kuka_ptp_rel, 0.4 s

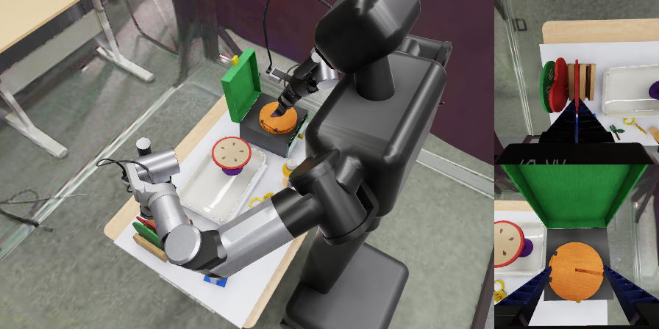R joints -3 -49 18 -134 -25 78 -50, 338 -261 162, 53 3 -85, 6 -100 0, 102. L joints -46 57 -41 -87 62 79 56, 429 291 148, 17 -1 -99, 0 -100 1, 6. Camera -57 585 1182, 29 -47 -84, -85 -53 0

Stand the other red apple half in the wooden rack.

R: GRIP(103.0)
L: PTP_REL {A1 0.43, A2 -0.82, A3 -0.49, A4 1.18, A5 -0.70, A6 -1.14, A7 0.43}
L: GRIP(0.0)
